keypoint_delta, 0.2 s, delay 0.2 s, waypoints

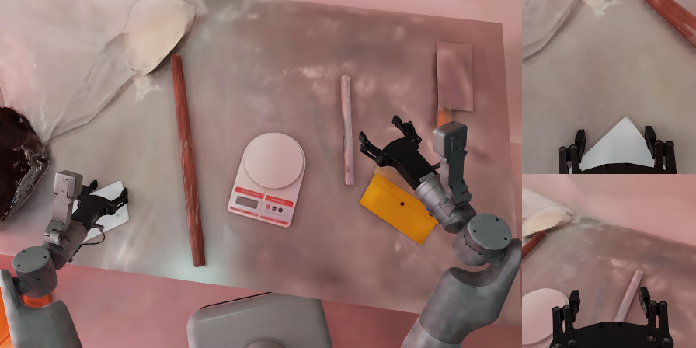R 235 668 288, -43 29 86, 89 1 45, 70. L -365 863 220, 19 60 78, 97 1 -24, 70. Camera 877, 0 96 29, 100 0 0

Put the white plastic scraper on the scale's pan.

L492508477500503498499505497
